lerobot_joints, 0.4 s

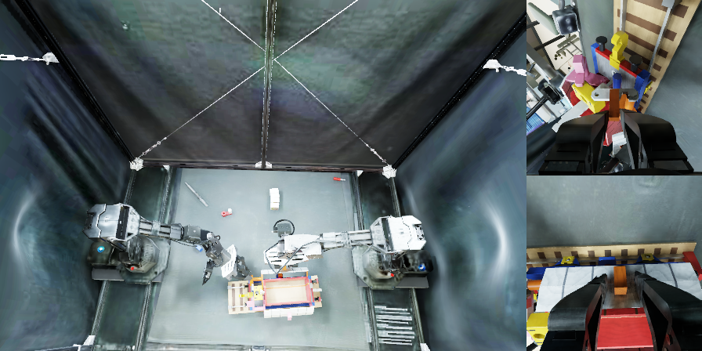R joints 1 9 12 6 69 85, -36 -85 123, -9 -1 -100, 9 -100 1, 27. L joints 5 1 42 90 -32 60, -78 42 128, -47 -66 -59, 74 8 -67, 11. Camera -229 15 1235, 45 -1 -89, 2 -100 2
{"right_j1.pos": 1.1, "right_j2.pos": 9.0, "right_j3.pos": 12.0, "right_j4.pos": 5.9, "right_j5.pos": 68.9, "right_j6.pos": 84.8, "right_grip.pos": 43, "left_j1.pos": 4.9, "left_j2.pos": 0.9, "left_j3.pos": 42.1, "left_j4.pos": 89.7, "left_j5.pos": -32.0, "left_j6.pos": 60.4, "left_grip.pos": 17}

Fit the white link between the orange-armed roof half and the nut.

{"right_j1.pos": 0.7, "right_j2.pos": 8.1, "right_j3.pos": 11.2, "right_j4.pos": 5.9, "right_j5.pos": 70.5, "right_j6.pos": 84.5, "right_grip.pos": 47, "left_j1.pos": 4.5, "left_j2.pos": 0.2, "left_j3.pos": 42.7, "left_j4.pos": 88.1, "left_j5.pos": -32.0, "left_j6.pos": 61.1, "left_grip.pos": 0}
